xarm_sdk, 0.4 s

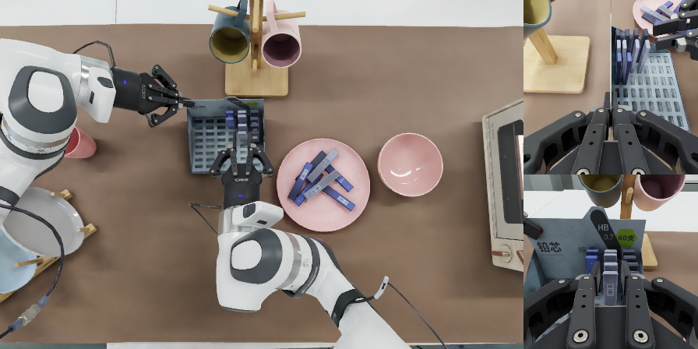R 604 40 119, 96 1 -29, 2 -100 0, 27. L 683 157 130, 1 -77 -63, -100 -1 0, 3. Camera 439 -1 854, 12 0 -99, -1 -100 0
right.set_servo_cartesian([603.9, 39.8, 118.7, 179.2, -73.0, 1.7])
right.set_gripper_position(264)
left.set_servo_cartesian([682.7, 157.2, 130.4, -179.9, -50.6, -89.4])
left.set_gripper_position(31)

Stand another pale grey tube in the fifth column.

right.set_servo_cartesian([568.1, 28.8, 156.4, 152.9, -59.3, 31.0])
right.set_gripper_position(258)
left.set_servo_cartesian([681.9, 160.1, 126.6, -180.8, -50.0, -89.1])
left.set_gripper_position(1)
